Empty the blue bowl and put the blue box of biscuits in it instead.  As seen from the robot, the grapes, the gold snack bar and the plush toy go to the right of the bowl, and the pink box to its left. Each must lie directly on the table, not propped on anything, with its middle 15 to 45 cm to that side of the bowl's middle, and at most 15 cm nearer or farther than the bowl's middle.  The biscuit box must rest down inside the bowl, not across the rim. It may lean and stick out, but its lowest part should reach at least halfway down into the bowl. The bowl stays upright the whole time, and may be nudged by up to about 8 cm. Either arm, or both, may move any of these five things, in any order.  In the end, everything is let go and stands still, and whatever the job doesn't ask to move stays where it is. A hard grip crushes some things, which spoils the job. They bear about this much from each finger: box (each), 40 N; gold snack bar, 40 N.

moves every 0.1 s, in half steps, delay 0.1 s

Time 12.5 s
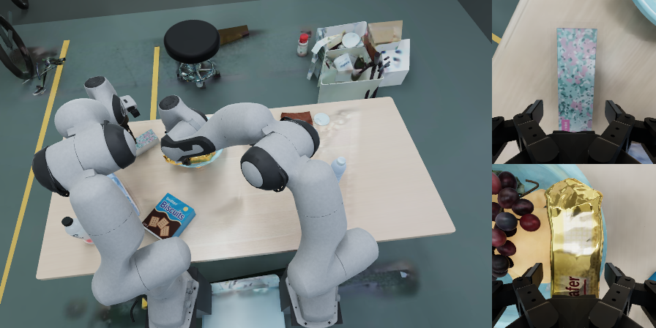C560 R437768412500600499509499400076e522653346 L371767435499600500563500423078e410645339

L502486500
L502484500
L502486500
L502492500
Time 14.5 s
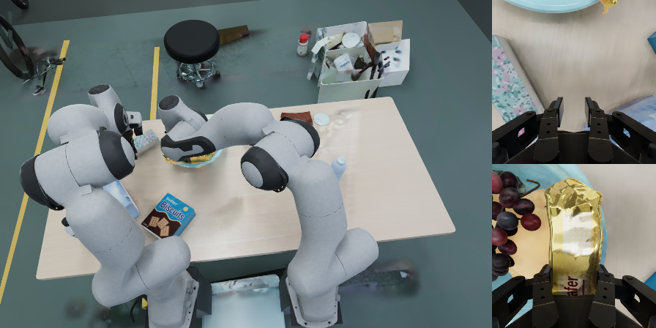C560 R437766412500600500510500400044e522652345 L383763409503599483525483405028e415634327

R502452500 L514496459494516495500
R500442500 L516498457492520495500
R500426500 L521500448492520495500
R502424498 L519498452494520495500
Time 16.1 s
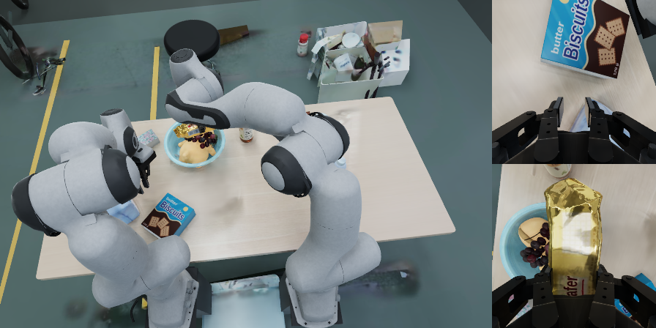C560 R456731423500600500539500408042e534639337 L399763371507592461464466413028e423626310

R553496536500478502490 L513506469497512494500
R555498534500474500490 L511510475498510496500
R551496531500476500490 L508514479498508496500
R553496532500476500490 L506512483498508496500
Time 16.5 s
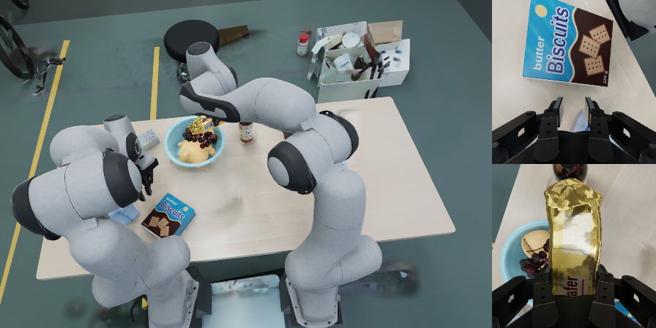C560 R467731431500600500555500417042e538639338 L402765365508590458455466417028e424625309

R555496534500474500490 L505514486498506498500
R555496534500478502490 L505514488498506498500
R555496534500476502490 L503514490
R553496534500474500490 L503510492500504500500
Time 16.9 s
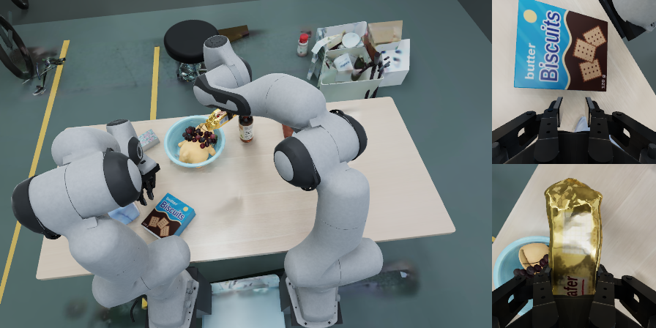C560 R479731438500600500570500428043e542639340 L403767362509589456451465420028e424625309

R549496533500476500490 L501508494
R552496538500476500490 L500506496
R554496538500474500490 L500504498500502500500
R555496536500476500490
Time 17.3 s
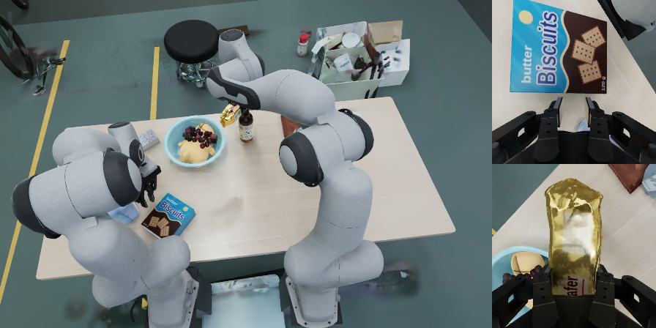C560 R491731445500600500582500443043e546640342 L403768360508589456449466421028e424625309

R553498536498478500490
R552498538498474500490
R552496538500476500490
R555498536500478500490
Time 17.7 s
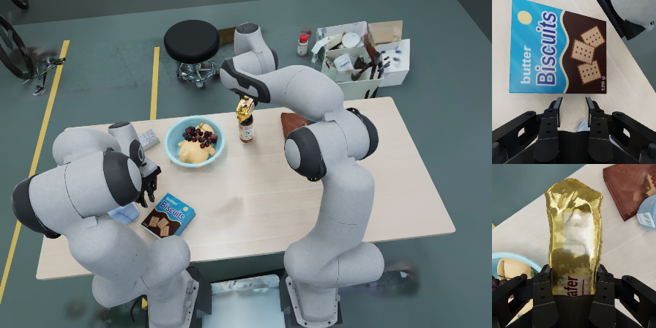C560 R502731452500600500591500460043e549642345 L403769360508589456449466421028e424625309

R555500536500474500490
R550500537500476500490
R547520533500480500490
R540538526500480500490
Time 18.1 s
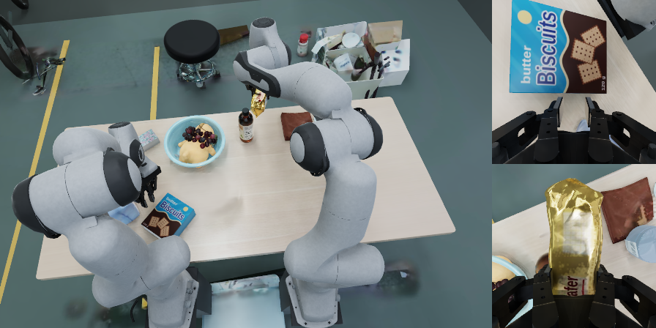C560 R514732460500600500597500476043e553645349 L403769360508589456449466421028e424626309

R539550528500482500490
R528556521500490500490
R509560509
R496566504
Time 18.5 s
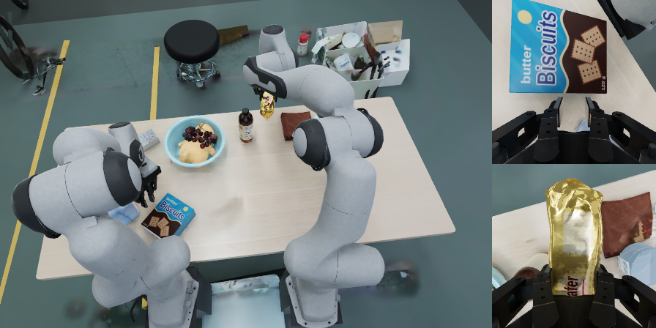C560 R521743463500600499599500486043e556649353 L403769360508589456449466421028e424626309

R500542504
R506540505
R504548502
R500572502
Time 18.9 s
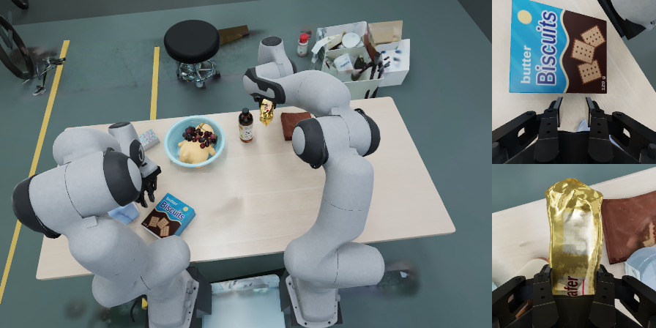C560 R520754463500600499599500487043e555652356 L403769360508589456449466421028e424626309

R501550506
R501540506
R502544504
R500566502
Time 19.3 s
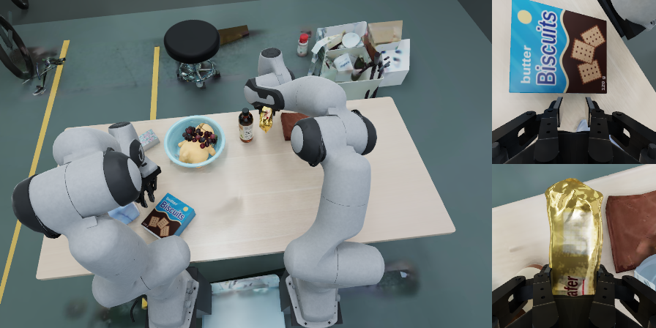C560 R520766463500600499599500487043e555657359 L403769360508589456449466421028e424626309

R502552504
R501530506
R502520504
R500530504
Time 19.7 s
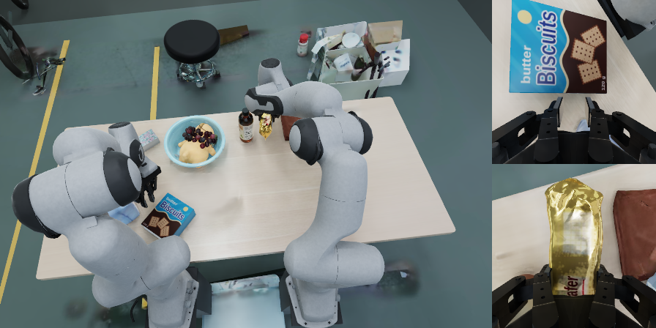C560 R520777463500600499599500487043e555661362 L403769360508589456449466421028e424626309

R501528506
R501516506
R502510504
R502510504
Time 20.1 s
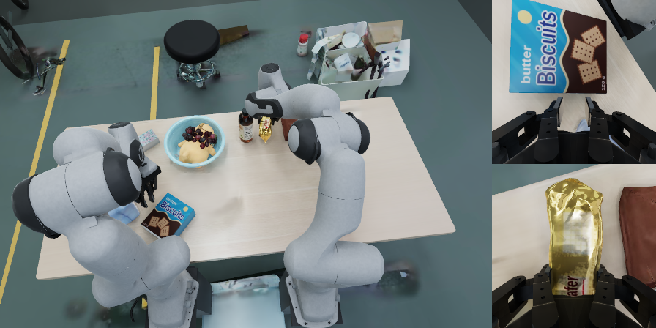C560 R520782463500600499599500487043e555664364 L403769360508589456449466421028e424626309

R502514504
R502512504
R499510506
R501504506
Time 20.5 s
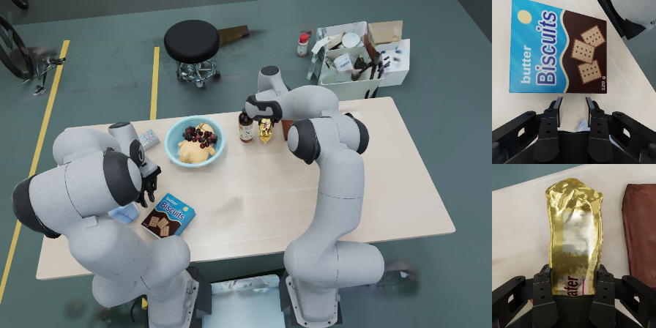C560 R520785463500600499599500487043e555665365 L403769360508589456449466421028e424626309

R501500506
R502498504
R502498504
hold
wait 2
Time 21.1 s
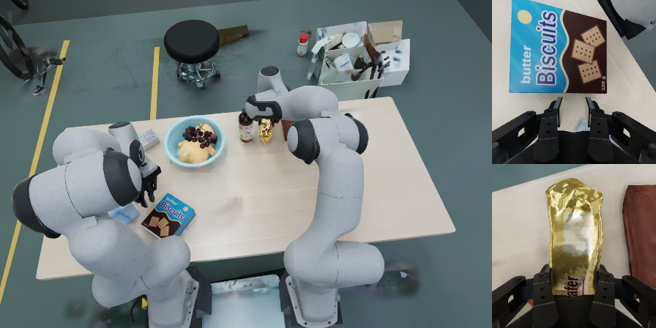C560 R521785464500600499599500487043e555666365 L403769360508589456449466421028e424626309

hold
hold
R500498500500498500540
R500498500500498500540
R500498498500500500540
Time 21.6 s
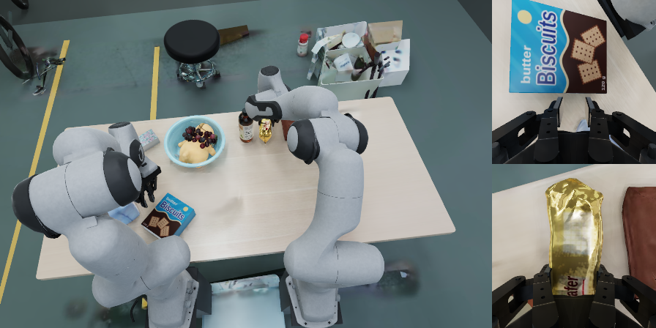C560 R521785464500600499599500487047e554666365 L403769360508589456449466421028e424626309

R500498498500500500534
R500478498500500500525
R500460498500500500515
R498426498500500500506
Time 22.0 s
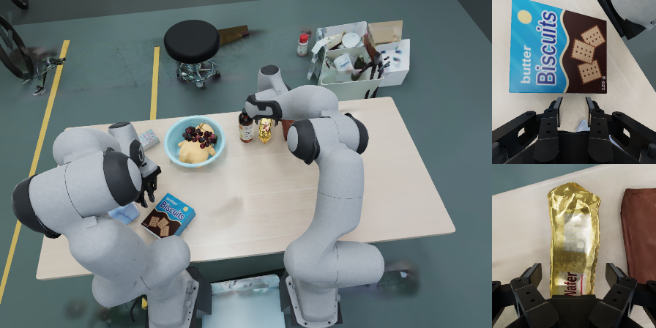C560 R521784464500600500599500487078e554666365 L403769360508589456449466421028e424626309

R498412496
R500400496
R501398494
R498396496
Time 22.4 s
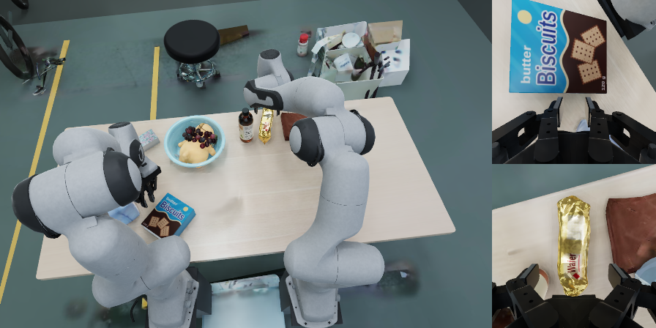C560 R521766464501600500599499487085e555657359 L403769360508589456449466421028e424626309

R494396495498502502500
R477412492498516502500
R459430486500528502500
R446462482500532500500
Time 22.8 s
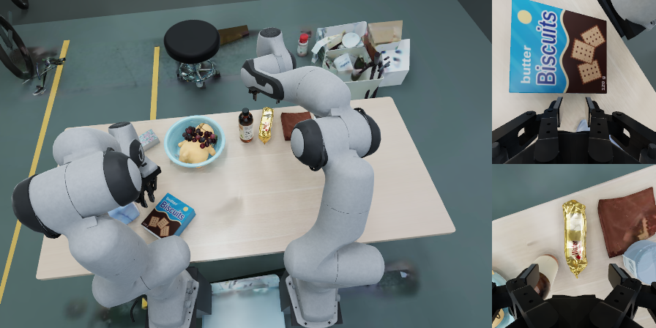C560 R518742463500600500598500478085e554649353 L403769360508589456449466421028e424626309

R446480480500534500500
R449496485500534500500
R449500485500534500500
R448500483500536500500
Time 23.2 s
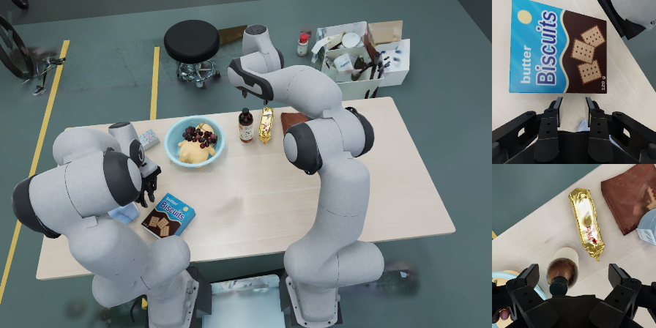C560 R506738459500600500589500454085e549647351 L403769360508589456449466421028e424626309

R448500483500536500500
R449500485500534500500
R449500485500534500500
R447500485500536500500
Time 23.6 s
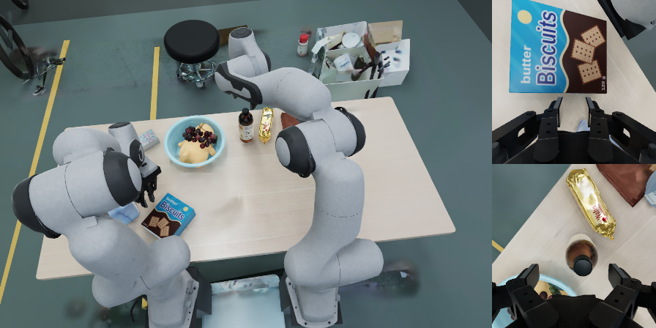C560 R495738456500600500573499432085e544647350 L403769360508589456449466421028e424626309

R447502485500536500500
R447502485500534500500
R447502485500534502500
R447500487500534502500
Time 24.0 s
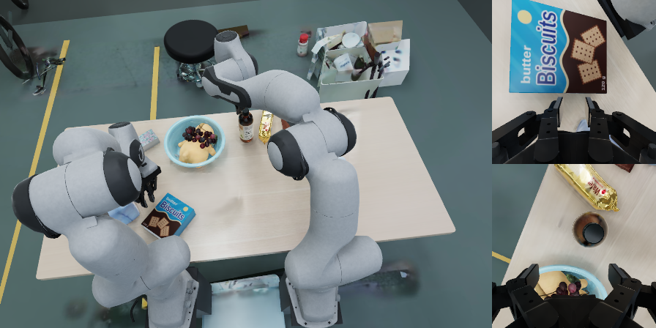C560 R483738452500600500552500415085e539648349 L403769360508589456449466421028e424626309

R449500487500534500500
R447502487500536500500
R445502484500536500500
R447502485500534500500
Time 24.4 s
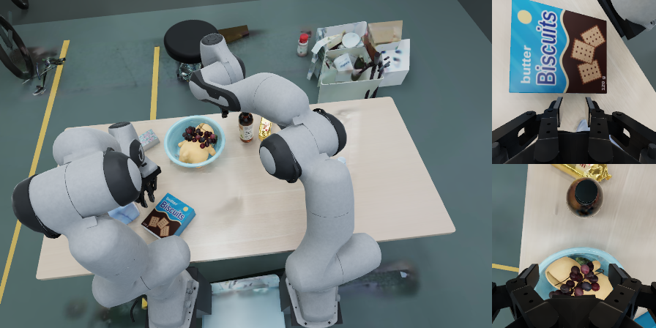C560 R473738449500600500530500405085e535649349 L403769360508589456449466421028e424626309

R449500485500534500500
R449500487500534500500
R447502485500536500500
R445504484498536500500
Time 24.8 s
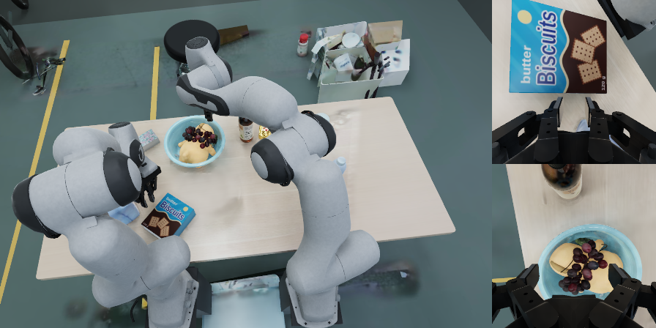C560 R462738445500600500504500400085e529651348 L403769360508589456449466421028e424626309

R447504485498534500500
R449510489500534500500
R447518487500536500500
R455542487500528500500
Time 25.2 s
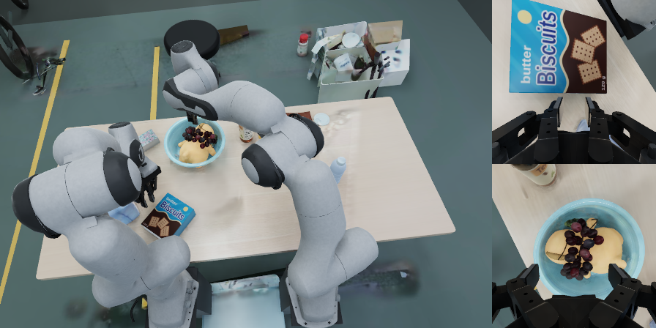C560 R451739441500600500477500403085e523654348 L403769360508589456449466421028e424626309

R467556493500520500500
R478556498502516502500
R488530501502508502500
R496522500
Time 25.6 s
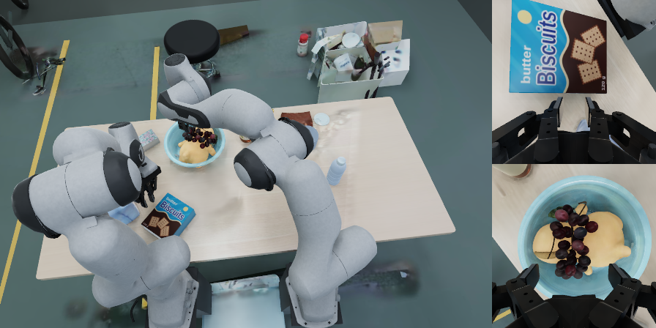C560 R443750439500600500460500408085e518660349 L403769360508589456449466421028e424626309

R502524500
R500534502
R498530502
R498520502
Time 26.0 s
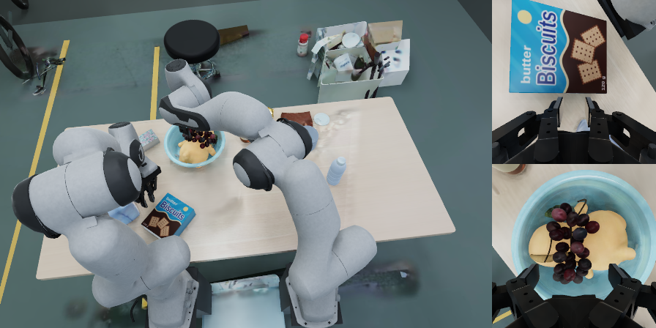C560 R443755439500600500460500408085e517661350 L403769360508589456449466421028e424626309

R500514500
R498514502
R500516502
R500516502
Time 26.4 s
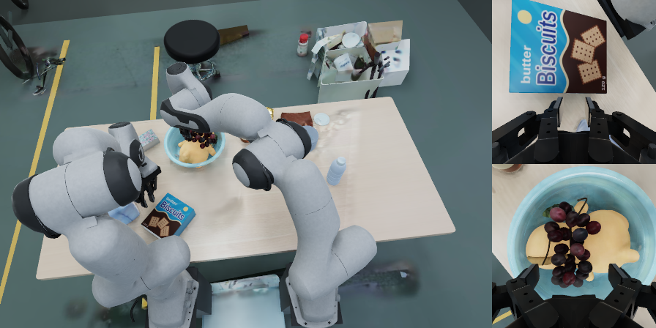C560 R443758439500600500460500408085e517662350 L403769360508589456449466421028e424626309

R500514502
R498508502
hold
hold
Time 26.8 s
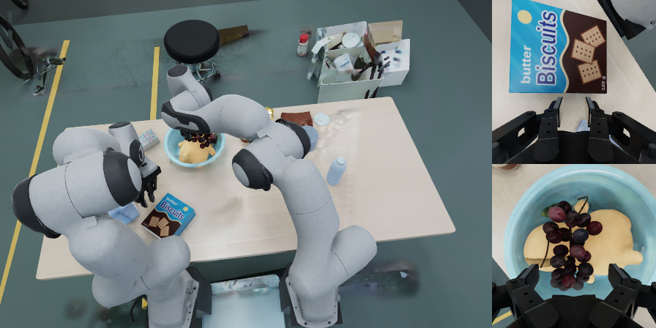C560 R442760439500600500460500408085e517663351 L403769360508589456449466421028e424626309

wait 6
R502524502
R502542504
R502548504
R500532504
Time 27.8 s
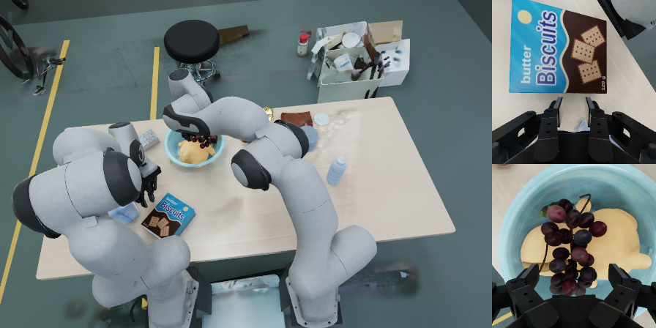C560 R443766439500600500459500409085e516666352 L403769360508589456449466421028e424626309

R500518502
R500516500
R500518500
R500514500
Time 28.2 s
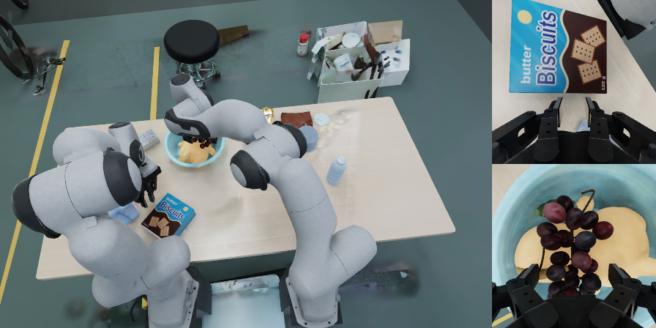C560 R443771440500600500460500409085e515668353 L403769360508589456449466421028e424626309

R500514500
R500514500
R500514502
R500508502
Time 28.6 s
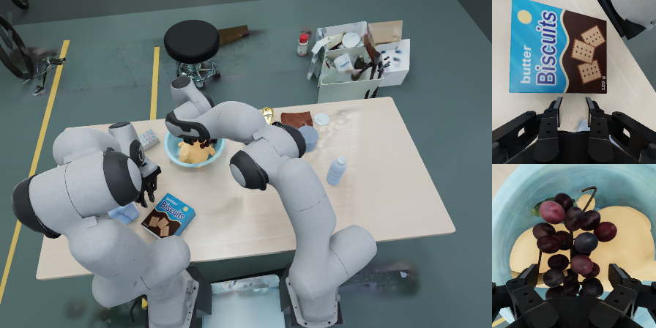C560 R443774440500600500460500409085e515669353 L403769360508589456449466421028e424626309

hold
hold
hold
hold
R502498500498500500460
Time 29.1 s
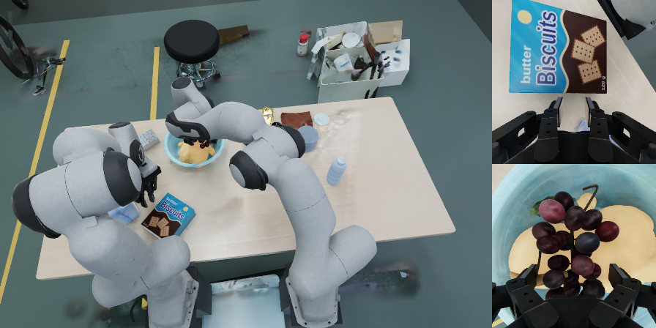C560 R442775440500600500460500409085e515670354 L403769360508589456449466421028e424626309

R502498500498500500460
R500498500500500500460
R498500498500500500460
R500480498500500500460
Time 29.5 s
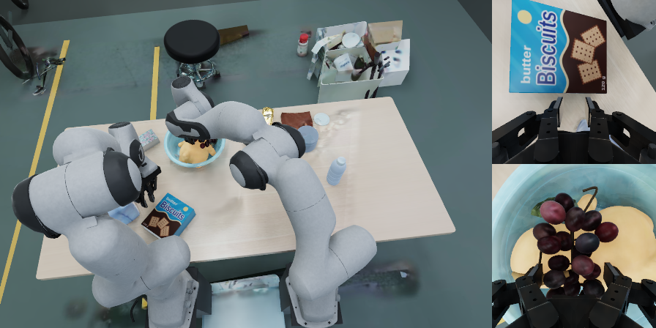C560 R443774440500600500460500409071e515670354 L403769360508589456449466421028e424626309

R502460498500500500460
R513428491500492500460
R526414481498484500490
R545434468498476500490
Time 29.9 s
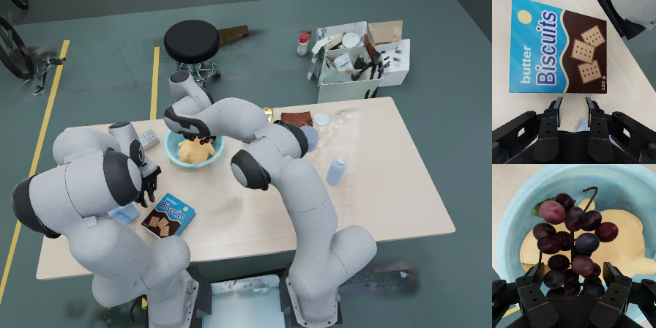C560 R444765439500600500464501407071e517664351 L403769360508589456449466421028e424626309

R554462463498468500490
R535492473500480500490
R535498475502480502490
R545498468500468500490
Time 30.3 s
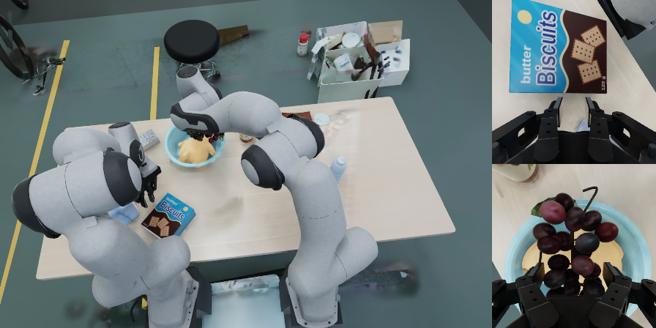C560 R452757434500600499479499402071e523653347 L403769360508589456449466421028e424626309

R565496458500464500490
R562494462502464500490
R556498462502464502490
R556500462500466500490
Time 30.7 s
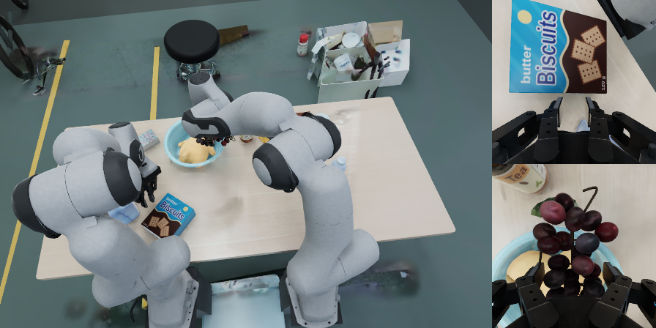C560 R464757426500600500509500400071e531644341 L403769360508589456449466421028e424626309

R560498468500466500490
R559496470500464500490
R559498472500464502490
R561498474500464502490
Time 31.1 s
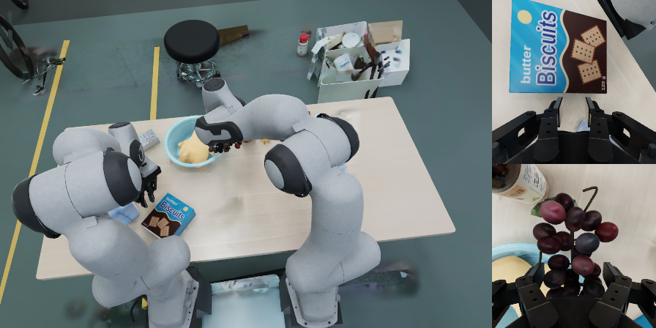C560 R477757419501600499535499406071e537637335 L403769360508589456449466421028e424626309

R561496478500464502490
R560496480500466500490
R560496484500466502490
R562498486500464502490
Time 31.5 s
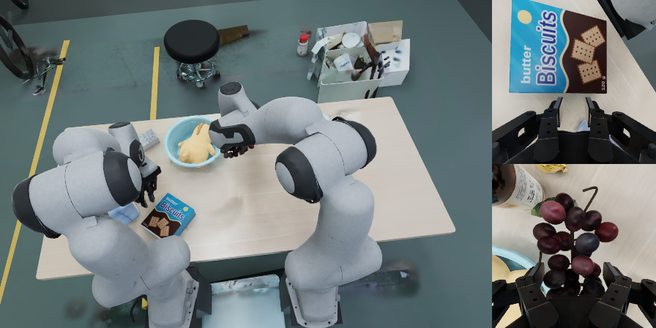C560 R490757415501600499559499419071e543633330 L403769360508589456449466421028e424626309

R563498490500464502490
R563498492502466500490
R563498496502466500490
R565498497500464500490
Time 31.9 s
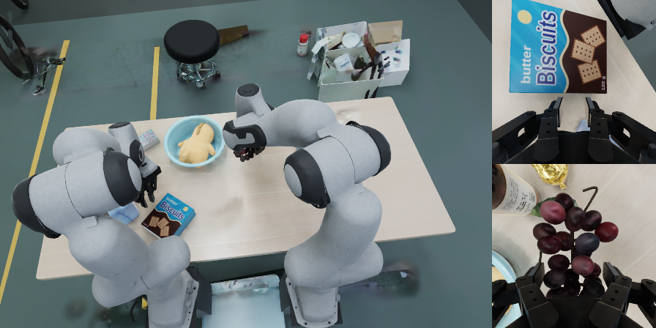C560 R503757414501600500579499439071e547630326 L403769360508589456449466421028e424626309

R566498503500464502490
R566498505500464502490
R568498505500464500490
R566498505500466500490
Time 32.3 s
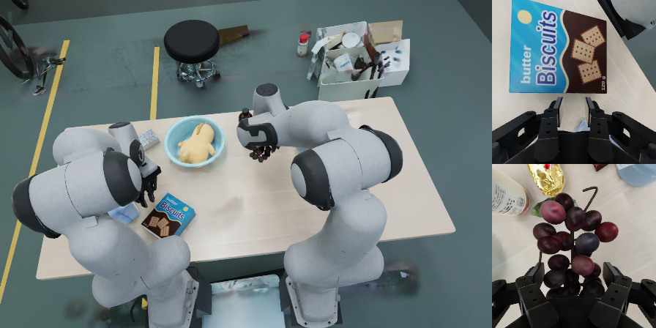C560 R518757415500600500593500463071e551628323 L403769360508589456449466421028e424626309

R566502507500466502490
R566506505500464502490
R558528504500470500490
R546546503500476500490
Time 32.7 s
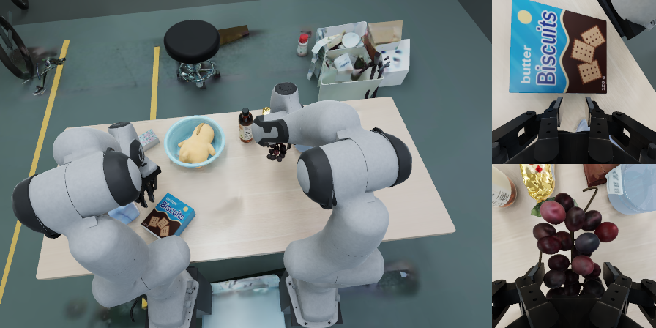C560 R532758416500600499599500488071e554628323 L403769360508589456449466421028e424626309

R534550503500480500490
R519554506502490500490
R508558503
R498566500
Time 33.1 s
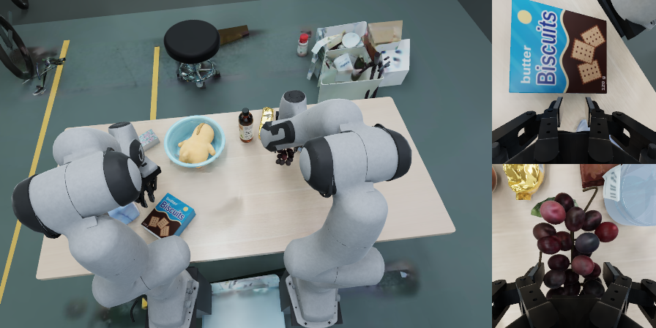C560 R538769417500600499600500500071e556631330 L403769360508589456449466421028e424626309

R502546502500498500490
R504528504
R502524504
R502532502
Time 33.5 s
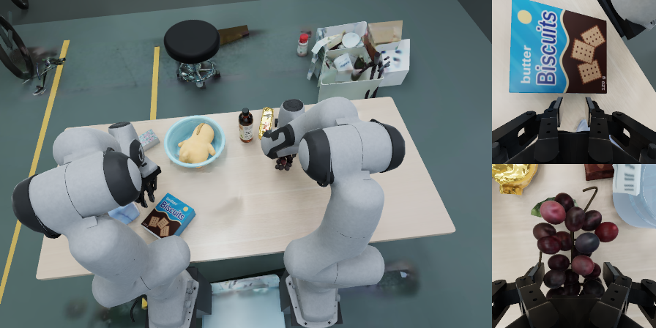C560 R538779416500600499600500501071e556635337 L403769360508589456449466421028e424626309

R502528502
R502518502
R500512502
R500514502
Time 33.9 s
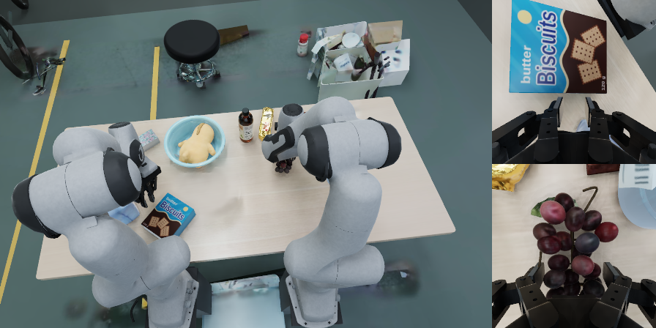C560 R538784416500600499600500501071e557637340 L403769360508589456449466421028e424626309

R500514504
R500514504
R500512502
R502506502
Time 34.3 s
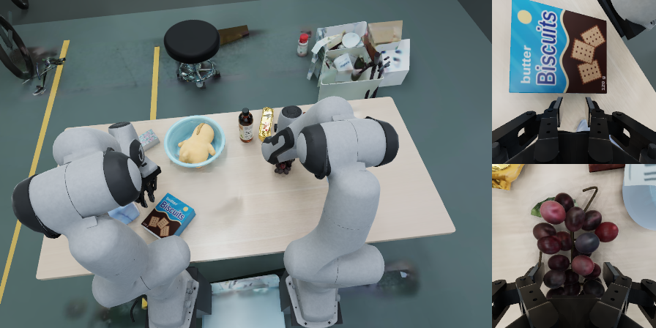C560 R538787416500600499600500501071e556639342 L403769360508589456449466421028e424626309

hold
hold
hold
hold
